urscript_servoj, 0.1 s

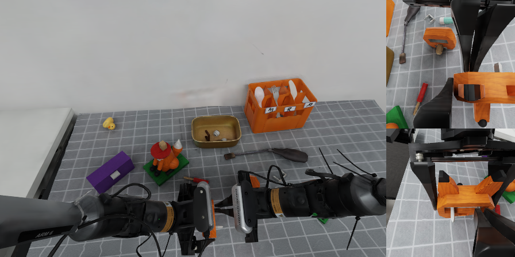R joints 39 99 -28 -60 -38 5, 204 -6 103, 14 78 -61, 97 1 24, 3. L joints -41 93 -26 59 -23 -16, 188 25 85, 20 -63 -75, -97 -2 -24, 82. Camera 11 42 616, 66 2 -75, -1 -100 -3
servoj([0.6750, 1.7305, -0.4928, -1.0395, -0.6552, 0.0794]) # right
rq_move(246) # right
servoj([-0.7079, 1.6264, -0.4502, 1.0280, -0.3951, -0.2764]) # left
rq_move(45) # left

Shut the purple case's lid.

servoj([0.6832, 1.7395, -0.4997, -1.0302, -0.6707, 0.0707]) # right
rq_move(255) # right
servoj([-0.7025, 1.6284, -0.4490, 1.0233, -0.4146, -0.2593]) # left
rq_move(149) # left
